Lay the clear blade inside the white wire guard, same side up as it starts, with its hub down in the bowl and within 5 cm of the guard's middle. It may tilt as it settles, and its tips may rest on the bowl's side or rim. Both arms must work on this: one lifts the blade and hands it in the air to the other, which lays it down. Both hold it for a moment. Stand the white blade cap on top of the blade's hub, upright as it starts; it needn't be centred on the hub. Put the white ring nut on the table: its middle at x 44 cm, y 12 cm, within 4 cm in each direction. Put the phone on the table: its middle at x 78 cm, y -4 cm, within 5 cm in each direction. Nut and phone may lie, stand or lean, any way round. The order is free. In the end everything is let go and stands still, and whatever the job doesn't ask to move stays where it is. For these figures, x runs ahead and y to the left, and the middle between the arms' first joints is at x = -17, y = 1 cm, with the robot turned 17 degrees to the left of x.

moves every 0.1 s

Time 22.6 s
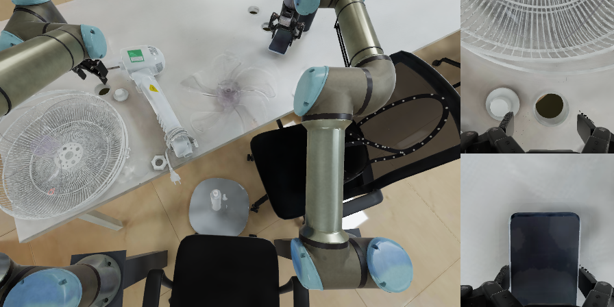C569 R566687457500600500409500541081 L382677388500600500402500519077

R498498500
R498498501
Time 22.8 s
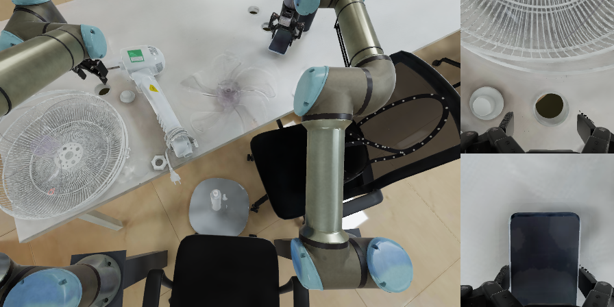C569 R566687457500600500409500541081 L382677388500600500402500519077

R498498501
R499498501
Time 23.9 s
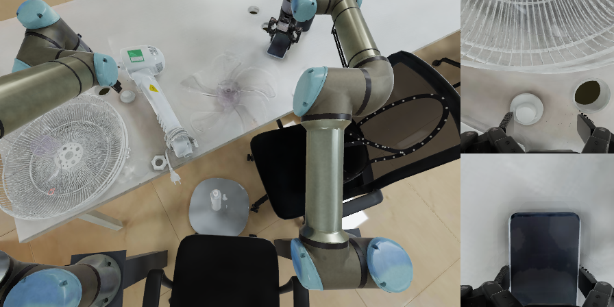C569 R566693457500600500409500541081 L399677382509599513414501551077

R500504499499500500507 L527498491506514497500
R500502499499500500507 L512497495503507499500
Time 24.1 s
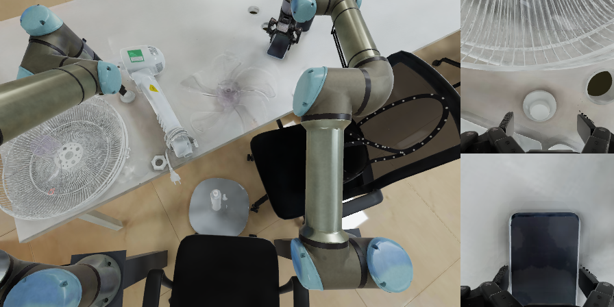C569 R566694457500600500409500541085 L403677380512598516418501557077

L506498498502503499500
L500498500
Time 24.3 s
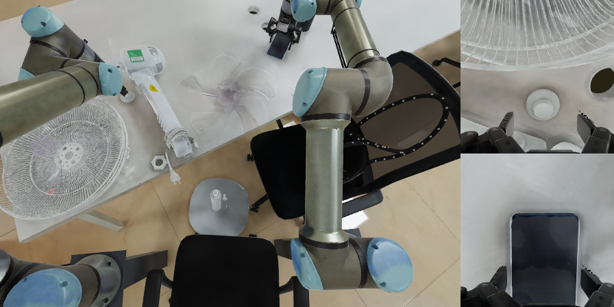C569 R566694457500600500409500541087 L404677380512598516419500559077

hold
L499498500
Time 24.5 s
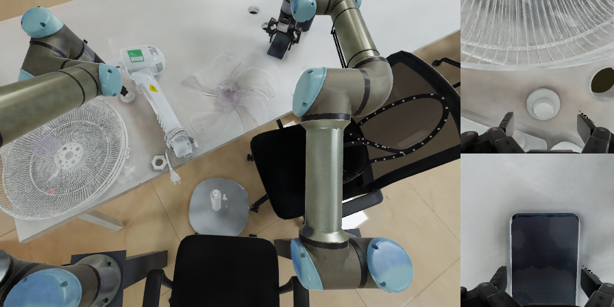C569 R566694457500600500409500541087 L404677380512598517419500558077

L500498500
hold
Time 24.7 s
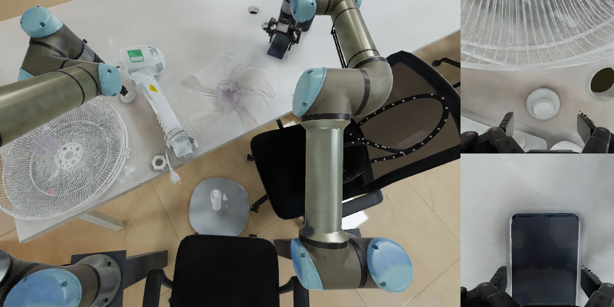C569 R566694457500600500409500541087 L404677380512598517419500558077

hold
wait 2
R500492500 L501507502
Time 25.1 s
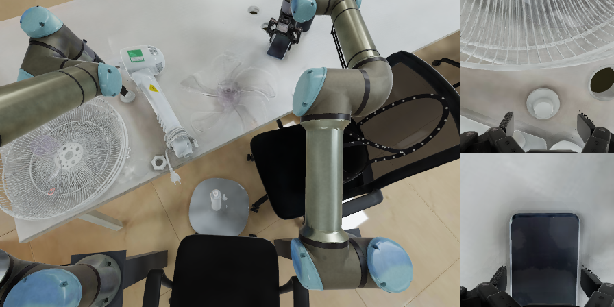C569 R566694457500600500409501541087 L404677380513598517419500558077

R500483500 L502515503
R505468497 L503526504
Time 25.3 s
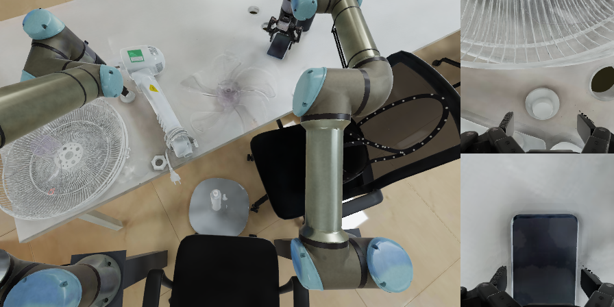C569 R566691457500600499409501541087 L404679381513598517419500558077

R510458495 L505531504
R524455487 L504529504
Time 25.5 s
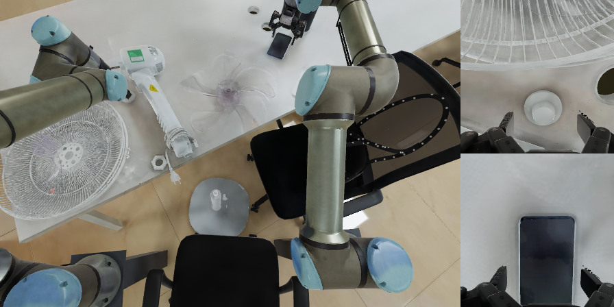C569 R568684455500600499409501540087 L405685382513598517419500558077

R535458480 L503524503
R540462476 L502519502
